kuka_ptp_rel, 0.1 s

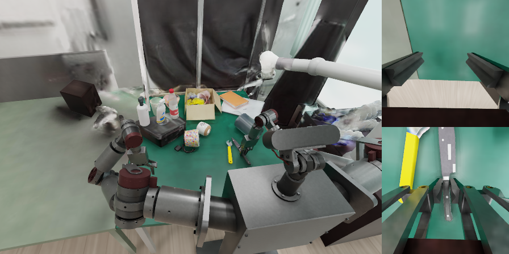R joints 152 -96 -92 -55 0 106 17, 462 -163 22, 16 2 -99, 11 -99 0, 15. L joints 36 48 -65 -115 -80 130 -69, 306 464 149, -2 0 -100, -2 -100 0, 82. Camera -253 277 1004, 72 -9 -69, -13 -99 -1

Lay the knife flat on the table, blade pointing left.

R: PTP_REL {A1 0.53, A2 0.01, A3 0.11, A4 -0.35, A5 -0.02, A6 0.91, A7 -0.06}
R: GRIP(0.0)
